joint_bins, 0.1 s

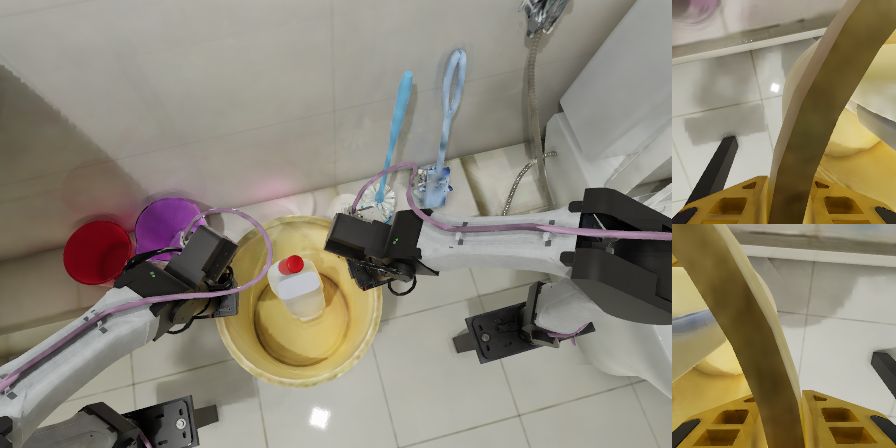R joints 57 94 50 -36 2 52, 165 -103 266, 12 12 -98, 9 -99 -11, 16. L joints -47 85 44 -38 -1 -36, 183 158 280, 14 -12 -98, -19 -98 9, 17. Camera 4 2 1078, 30 -8 -95, -26 -97 0

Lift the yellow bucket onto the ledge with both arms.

123 133 133 128 127 122 0 133 133 133 129 128 132 0
